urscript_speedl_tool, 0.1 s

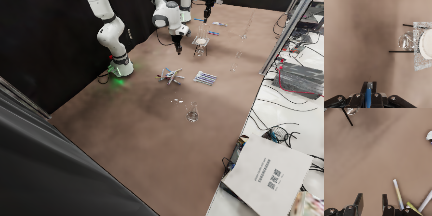R 74 688 1046, 12 98 13, 28 9 -95, 31. L 339 643 1413, -21 92 -34, -51 -40 -76, 9. Camera 840, -7 81 59, 100 8 0

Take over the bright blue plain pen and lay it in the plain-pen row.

speedl(in_tool([-0.069, 0.085, 0.164, -0.12, -0.27, -0.40]), a=5) # right
rq_move(164) # right
speedl(in_tool([0.065, -0.228, 0.063, 0.54, -0.02, 0.00]), a=5) # left
rq_move(254) # left
